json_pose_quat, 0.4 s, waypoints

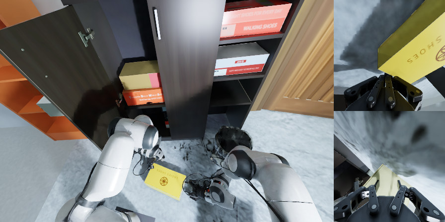R 323 58 49, 19 85 -49, -83 -13 -55, 62. L 382 379 81, -43 22 -88, -76 -60 22, 0. Camera 48 2 1218, 64 25 -73, 24 -96 -12
{"right": {"position": [0.323, 0.058, 0.049], "rotation": [0.478, -0.733, 0.455, 0.167], "gripper": 0.062}, "left": {"position": [0.382, 0.379, 0.081], "rotation": [0.002, 0.861, -0.445, -0.248], "gripper": 0.000}}

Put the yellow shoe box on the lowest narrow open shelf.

{"right": {"position": [0.320, 0.058, 0.050], "rotation": [0.474, -0.736, 0.454, 0.166]}, "left": {"position": [0.382, 0.374, 0.081], "rotation": [0.005, 0.861, -0.444, -0.247]}}
